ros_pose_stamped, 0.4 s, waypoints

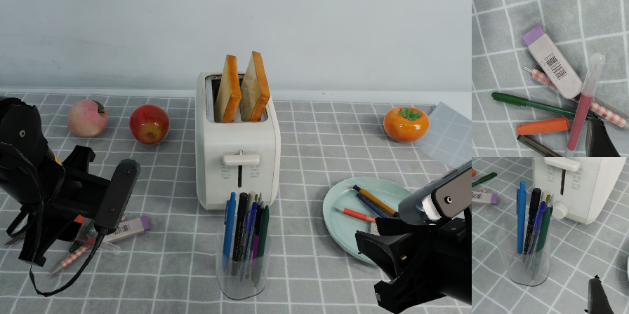R 260 -130 195, 71 44 -55, 53 -84 2, 25. L 342 214 108, 30 -5 -95, -93 23 -30, 24. Camera 16 29 525, 74 -3 -67, -1 -100 3
right_pose: {position: {x: 0.2598, y: -0.1301, z: 0.1953}, orientation: {x: -0.844, y: -0.249, z: -0.459, w: 0.125}}
right_gripper: {position: 0.0254}
left_pose: {position: {x: 0.3418, y: 0.2136, z: 0.1079}, orientation: {x: -0.609, y: 0.778, z: -0.113, w: 0.103}}
left_gripper: {position: 0.0239}

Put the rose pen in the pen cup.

right_pose: {position: {x: 0.2600, y: -0.1301, z: 0.1954}, orientation: {x: -0.844, y: -0.249, z: -0.459, w: 0.125}}
right_gripper: {position: 0.0262}
left_pose: {position: {x: 0.3463, y: 0.2402, z: 0.1019}, orientation: {x: -0.556, y: 0.828, z: -0.042, w: 0.064}}
left_gripper: {position: 0.0236}
